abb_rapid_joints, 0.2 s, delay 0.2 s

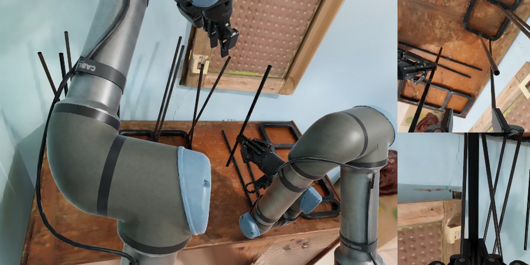R joints -74 -126 -141 89 103 180, 524 -232 234, 87 50 0, -50 87 0, 11. L joints -107 -113 -37 -104 73 228, 587 -85 539, 16 -33 -93, 92 40 2, 46. Camera -110 198 920, 67 -28 -69, -20 -96 20
T_ROB_R: MoveAbsJ [-73.9,-126.4,-141.4,89.1,103.0,179.9], vmax, fine, tool0;
T_ROB_R: g_MoveTo 10.7;
T_ROB_L: MoveAbsJ [-106.6,-113.5,-37.4,-104.0,72.9,227.8], vmax, fine, tool0;
T_ROB_L: g_MoveTo 45.9;

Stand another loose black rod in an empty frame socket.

T_ROB_R: g_MoveTo 0.0;
T_ROB_L: MoveAbsJ [-119.0,-113.5,-38.5,-95.9,75.2,210.1], vmax, fine, tool0;
T_ROB_L: g_MoveTo 46.0;
